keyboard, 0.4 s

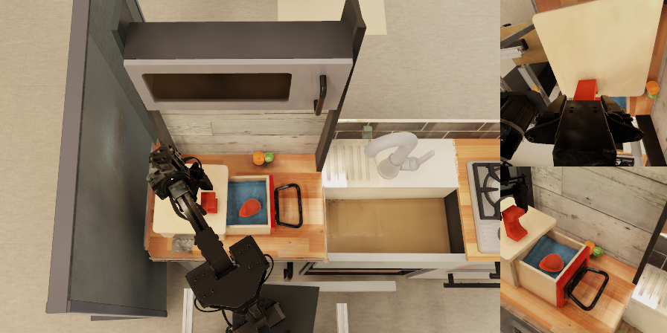R -113 899 230, 32 92 -21, 21 15 97, 46. Camera 1062, -2 95 31, 100 2 0

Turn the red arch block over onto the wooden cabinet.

> d4 f8 s1 i4 q7 l7
